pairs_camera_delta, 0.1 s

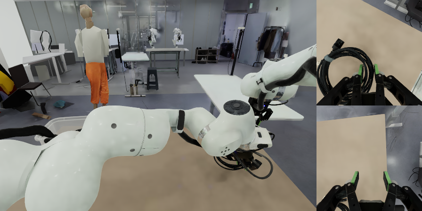R 490 96 829, 2 79 61, 100 3 -8, 61. L 352 246 652, 38 69 61, 54 37 -76, 27. Camera 578, 0 -90 -43

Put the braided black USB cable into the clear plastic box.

R: rotation rx=-0.1 ry=+0.0 rz=-0.1 | L: position x=+0 y=-7 z=-4 rotation rx=-0.1 ry=+0.0 rz=+0.1 grip=-26
